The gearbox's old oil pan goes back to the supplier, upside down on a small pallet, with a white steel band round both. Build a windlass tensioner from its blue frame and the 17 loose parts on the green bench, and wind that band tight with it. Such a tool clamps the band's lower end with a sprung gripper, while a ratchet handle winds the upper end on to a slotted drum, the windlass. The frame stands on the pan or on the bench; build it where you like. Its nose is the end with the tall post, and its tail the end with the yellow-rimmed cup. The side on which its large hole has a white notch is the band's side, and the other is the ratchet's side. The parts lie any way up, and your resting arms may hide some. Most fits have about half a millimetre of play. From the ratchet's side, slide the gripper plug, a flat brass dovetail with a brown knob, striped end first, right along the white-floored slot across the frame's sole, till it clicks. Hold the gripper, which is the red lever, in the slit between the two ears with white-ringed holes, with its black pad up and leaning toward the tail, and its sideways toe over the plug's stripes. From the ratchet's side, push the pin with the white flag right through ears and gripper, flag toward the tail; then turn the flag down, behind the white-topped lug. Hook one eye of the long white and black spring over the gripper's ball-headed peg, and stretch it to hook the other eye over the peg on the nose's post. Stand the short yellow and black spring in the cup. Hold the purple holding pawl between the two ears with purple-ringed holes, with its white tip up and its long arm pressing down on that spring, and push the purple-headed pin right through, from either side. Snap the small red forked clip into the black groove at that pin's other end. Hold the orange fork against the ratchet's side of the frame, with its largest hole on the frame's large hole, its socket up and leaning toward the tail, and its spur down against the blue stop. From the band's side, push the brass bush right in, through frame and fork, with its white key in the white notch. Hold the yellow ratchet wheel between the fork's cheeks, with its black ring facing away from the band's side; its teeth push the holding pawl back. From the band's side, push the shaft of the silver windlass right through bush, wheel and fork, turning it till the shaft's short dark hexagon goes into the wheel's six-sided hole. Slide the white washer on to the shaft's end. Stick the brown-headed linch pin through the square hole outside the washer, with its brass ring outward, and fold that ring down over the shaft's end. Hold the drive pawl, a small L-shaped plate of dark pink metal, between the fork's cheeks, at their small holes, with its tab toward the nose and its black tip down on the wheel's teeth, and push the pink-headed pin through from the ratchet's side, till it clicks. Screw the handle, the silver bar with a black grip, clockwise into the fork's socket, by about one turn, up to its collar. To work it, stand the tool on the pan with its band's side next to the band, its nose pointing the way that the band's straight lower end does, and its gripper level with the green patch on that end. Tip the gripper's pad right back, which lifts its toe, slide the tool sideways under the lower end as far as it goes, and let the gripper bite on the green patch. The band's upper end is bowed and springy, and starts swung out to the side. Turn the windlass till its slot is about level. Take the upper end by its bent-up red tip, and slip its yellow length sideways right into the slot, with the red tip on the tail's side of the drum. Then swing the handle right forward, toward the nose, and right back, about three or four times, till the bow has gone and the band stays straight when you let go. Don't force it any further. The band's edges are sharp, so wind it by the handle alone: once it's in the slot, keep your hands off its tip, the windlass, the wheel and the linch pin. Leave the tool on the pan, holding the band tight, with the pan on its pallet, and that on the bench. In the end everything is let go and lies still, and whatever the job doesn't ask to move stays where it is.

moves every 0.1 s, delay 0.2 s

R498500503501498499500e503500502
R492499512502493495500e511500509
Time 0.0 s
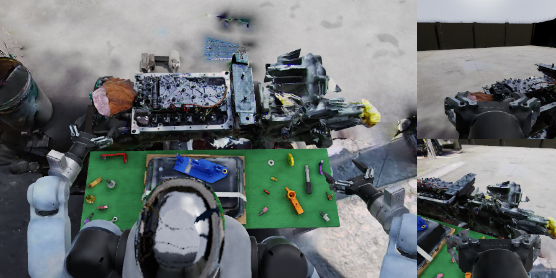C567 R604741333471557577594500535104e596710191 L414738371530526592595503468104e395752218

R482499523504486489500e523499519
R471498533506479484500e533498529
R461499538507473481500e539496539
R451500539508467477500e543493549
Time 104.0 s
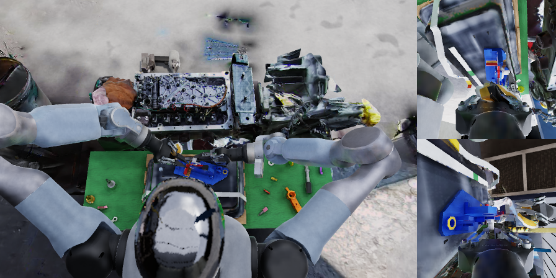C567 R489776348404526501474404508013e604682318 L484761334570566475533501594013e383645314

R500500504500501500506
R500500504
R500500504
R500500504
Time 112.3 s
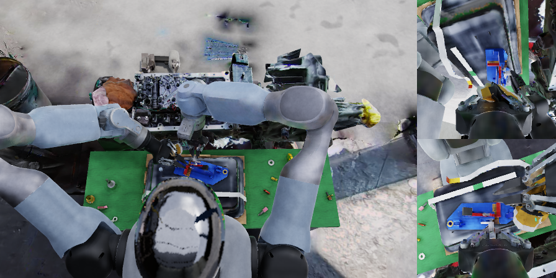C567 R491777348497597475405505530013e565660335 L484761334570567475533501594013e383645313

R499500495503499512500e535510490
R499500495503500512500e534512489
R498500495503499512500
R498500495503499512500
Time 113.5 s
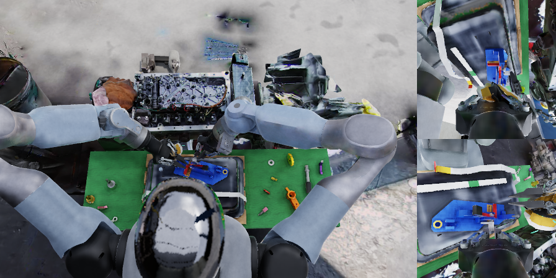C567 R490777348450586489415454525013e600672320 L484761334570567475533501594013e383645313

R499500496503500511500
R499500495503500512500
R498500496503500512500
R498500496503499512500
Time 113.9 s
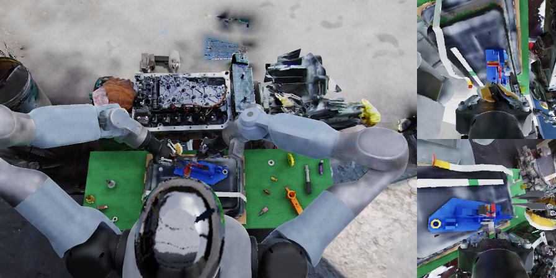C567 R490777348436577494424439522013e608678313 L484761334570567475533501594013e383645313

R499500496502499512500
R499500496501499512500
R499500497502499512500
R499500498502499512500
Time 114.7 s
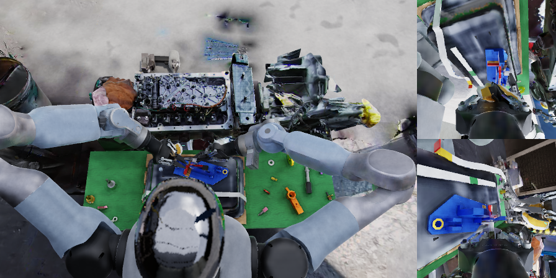C567 R489776348414552496448415514013e616690304 L484761334570567475533501594013e383645313

R500500498502499512500e497504504
R500500498502498512500e494501510
R500500499502498511500
R500500499502499512500
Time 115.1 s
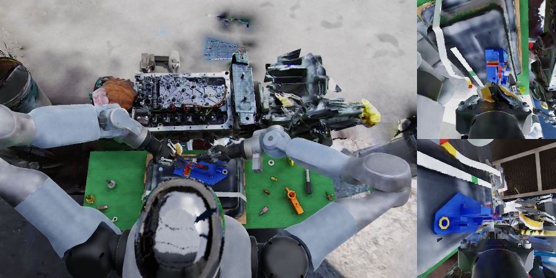C567 R489776347407536496464407510014e616695304 L484761334570567475533501594013e383645313

R500500499501499507500
Re496496507
Re497492506
hold
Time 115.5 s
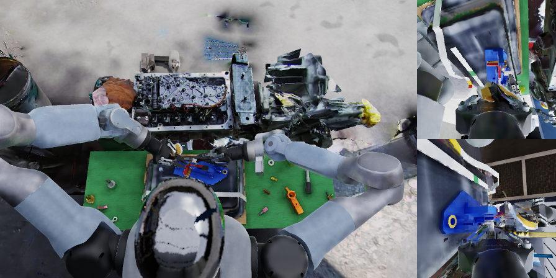C567 R489776347404526496473404508013e614697306 L484761334570567475533501594013e383645313

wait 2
R499500498
R499500497
R498500496
R498500495e495487509
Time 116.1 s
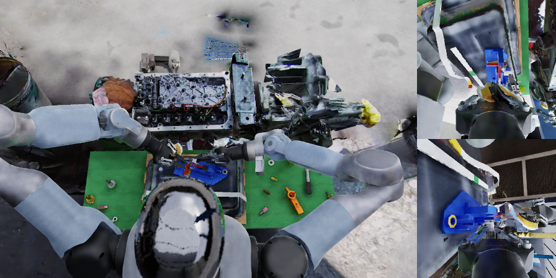C567 R489776347404526495473404508013e613695307 L484761334570567475533501594013e383645313

R498499495e495487509
R499500495
R499499496500500500514
R499499498500500500511
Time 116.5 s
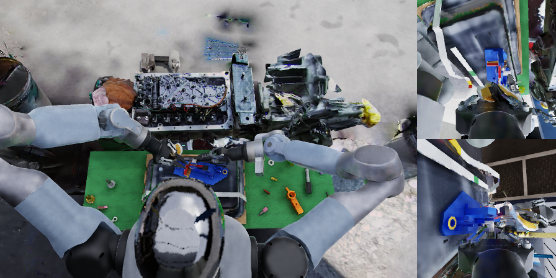C567 R489776347404527496473404508013e612693309 L484761334570567475533501594013e383645313

R499499498500499500508
hold
hold
hold
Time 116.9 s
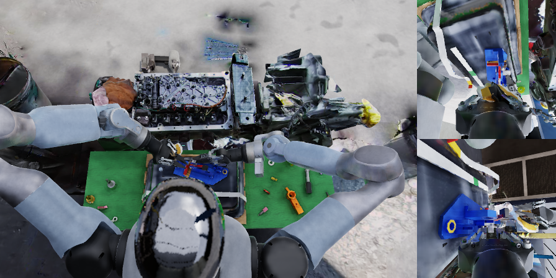C567 R489776346404527495473404508023e612692309 L484761334570567475533501594013e383645313

hold
R500501503498500495500
R500501505497501490500
R499498502497501488500
R498498497497500488500e495472505
R498498496497500488500e493471506
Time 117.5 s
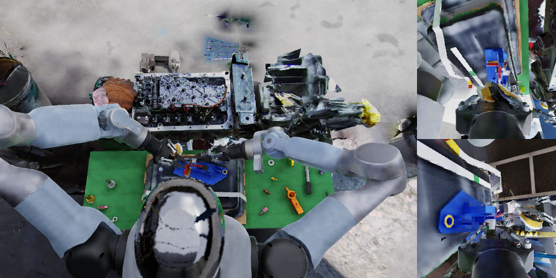C567 R489777348408538496461408511023e612687310 L484761334570567475533501594013e383645313

R499498497497501487500
R499499497497501487500
R498498497497500488500
R499499497497501488500
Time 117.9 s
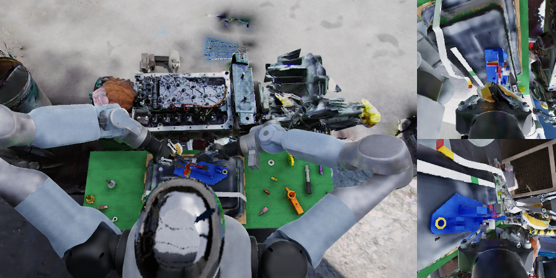C567 R489777348416555495445418516023e609677312 L484761334570567475533501594013e383645313

R499499498497501487500
R499499497497500487500
R499499498498500488500
R500500498497500488500
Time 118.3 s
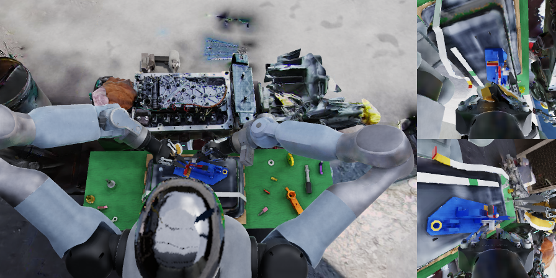C567 R489777347428569494432430520023e603668315 L484761334570567475533501594013e383645313

R500500497496500487500
R500499499497500487500
R500499500497500487500
R500500501496500488500
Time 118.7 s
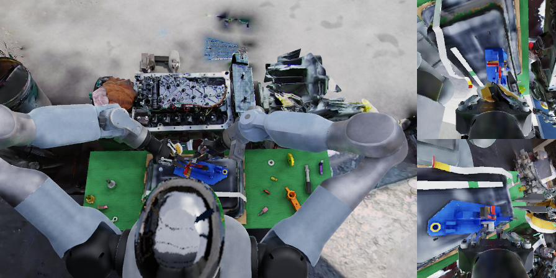C567 R489777346442581490420445524023e595659319 L484761334570567475533501594013e383645313

R500500503497500488500
R501500503497500487500
R500499502497500487500
R500499503497500488500
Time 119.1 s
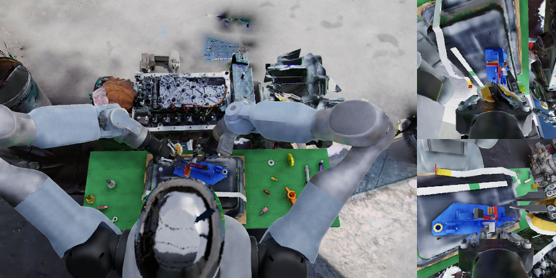C567 R490777346457589485411462526023e583652324 L484761334570567475533501594013e383645313

R500499503497500488500
R500499503497500487500
R499499503497500487500
R499499503498500493500e489504507
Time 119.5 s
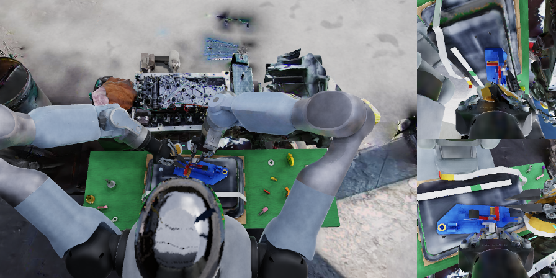C567 R490777346474595480406480527023e572648327 L484761334570567475533501594013e383645313

R499499503e503507503
hold
hold
hold
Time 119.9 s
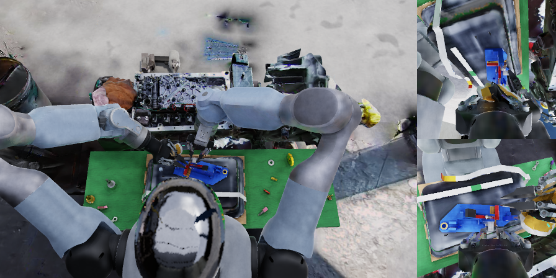C567 R490777347480596479405486527023e567648329 L484761334570567475533501594013e383645313

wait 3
R501500500500500500494
R500500500500500500494
R500501500500500500489
R500501500500500500490
R500500500500500500491
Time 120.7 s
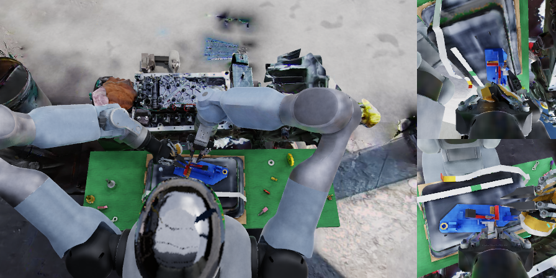C567 R490777347480596479405486528016e567648329 L484761334570567475533501594013e383645313

R500500500500500500493
R500500500500500500495
R500500500500500500495
R500500500502500504504
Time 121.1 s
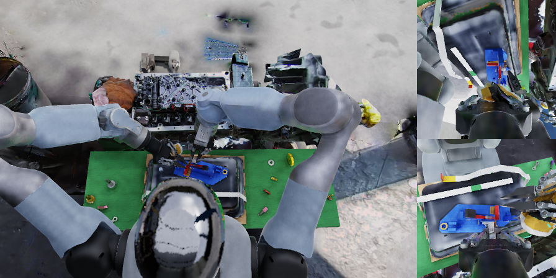C567 R490777346480596479405487528013e568648329 L484761334570567475533501594013e383645313

R500499500503500508500
R500499498503500510500
R500500498503500510500e530511492
R500500498503500510500e529512492
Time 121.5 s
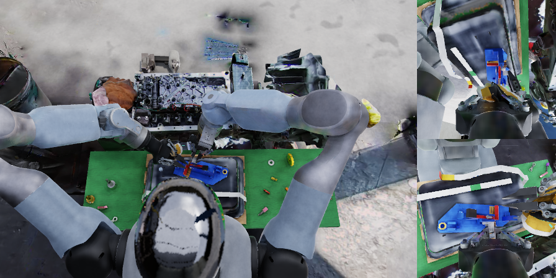C567 R490777347472594482406477527013e574650327 L484761334570567475533501594013e383645313

R499500498503500510500
R499500498503500510500
R499500497502500510500
R500500497502500510500
